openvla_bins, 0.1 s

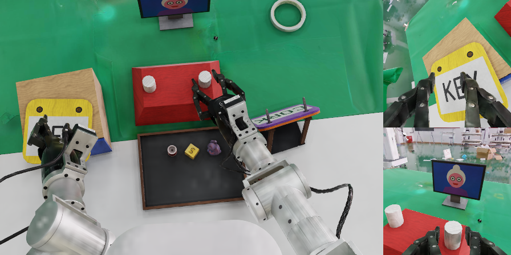R 32 -115 1299, -38 -65 66, 90 -41 11, 47. L -295 -4 1148, -28 -46 84, 80 37 47, 43. Camera 1314, 0 -26 -97

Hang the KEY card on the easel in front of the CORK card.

128 128 128 128 128 128 104 130 142 127 132 110 140 59
